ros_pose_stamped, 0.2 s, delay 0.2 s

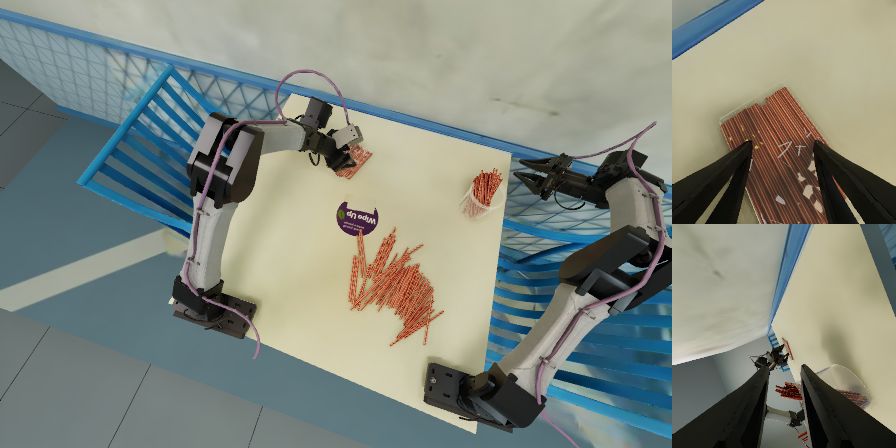R 573 -356 109, 42 83 -36, -40 -19 -90, 32. L 540 120 22, 39 -59 -71, -82 -57 2, 60. Camera 40 12 699, 36 11 -93, 29 -96 0
right_pose: {position: {x: 0.5730, y: -0.3560, z: 0.1091}, orientation: {x: -0.770, y: 0.298, z: -0.053, w: 0.562}}
right_gripper: {position: 0.0320}
left_pose: {position: {x: 0.5398, y: 0.1197, z: 0.0216}, orientation: {x: 0.822, y: -0.424, z: 0.332, w: 0.185}}
left_gripper: {position: 0.0603}

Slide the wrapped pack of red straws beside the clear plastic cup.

right_pose: {position: {x: 0.5730, y: -0.3559, z: 0.1092}, orientation: {x: -0.770, y: 0.297, z: -0.054, w: 0.562}}
right_gripper: {position: 0.0318}
left_pose: {position: {x: 0.5373, y: 0.1172, z: -0.0098}, orientation: {x: 0.822, y: -0.427, z: 0.324, w: 0.193}}
left_gripper: {position: 0.0614}
